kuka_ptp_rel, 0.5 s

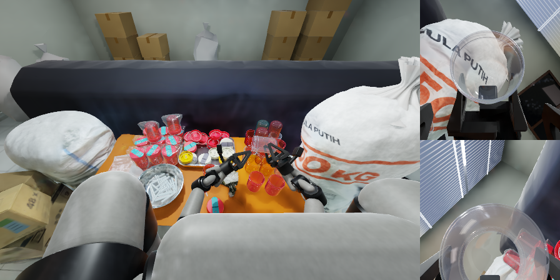R joints 25 1 27 -108 53 46 -65, 497 -195 253, 71 55 44, 58 -10 -81, 69. L joints 18 4 -16 -95 46 26 -56, 476 -101 229, 40 -83 39, -59 10 80, 89. Torso joints 292. Base. Camera 63 60 721, 72 1 -70, 0 -100 -1

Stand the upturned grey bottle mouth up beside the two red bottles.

R: GRIP(53.9)
L: PTP_REL {A1 -3.62, A2 -8.14, A3 -2.16, A4 5.46, A5 -1.87, A6 -0.21, A7 3.43}
L: GRIP(89.6)
SET_base({forward 0.0, left 0.0, turn_left -0.05})
